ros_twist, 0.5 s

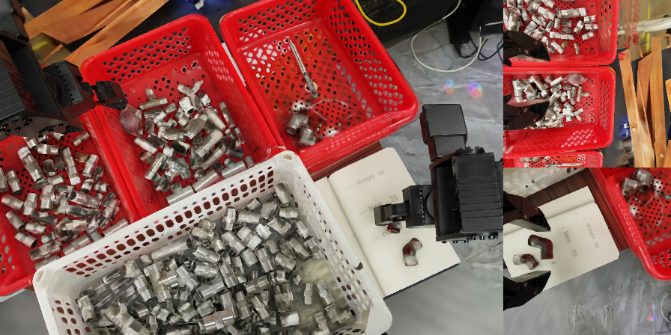R 295 -241 71, 13 -2 -99, -14 -99 0, 38. L 502 208 185, 31 -12 -94, 25 -95 21, 31. Camera 164 31 806, 33 -5 -94, -16 -99 0

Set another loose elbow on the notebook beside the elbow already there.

right_twist: {linear: {x: -0.009, y: -0.008, z: -0.046}, angular: {x: 0.00, y: 0.01, z: 0.00}}
right_gripper: {position: 0.000}
left_twist: {linear: {x: 0.000, y: 0.000, z: 0.000}, angular: {x: 0.00, y: 0.00, z: 0.00}}
left_gripper: {position: 0.032}
